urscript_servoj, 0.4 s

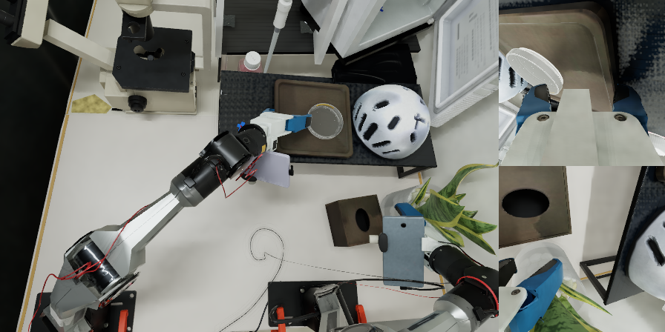R joints -73 67 -48 34 65 -40, 198 -485 122, 45 -7 -89, 89 12 44, 56. L joints -50 127 -120 1 46 -80, 443 -195 187, 45 -56 -70, 32 83 -46, 75. Camera 152 -5 854, 24 -13 -96, -3 -99 13
servoj([-1.2698, 1.1728, -0.8378, 0.5854, 1.1284, -0.7012]) # right
rq_move(155) # right
servoj([-0.8648, 2.2148, -2.0994, 0.0131, 0.8021, -1.4022]) # left
rq_move(120) # left

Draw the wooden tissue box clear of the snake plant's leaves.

servoj([-1.2268, 1.2470, -0.7004, 0.6577, 0.9750, -0.8067]) # right
servoj([-0.8693, 2.0715, -2.0118, -0.0371, 0.9175, -1.5451]) # left
rq_move(145) # left
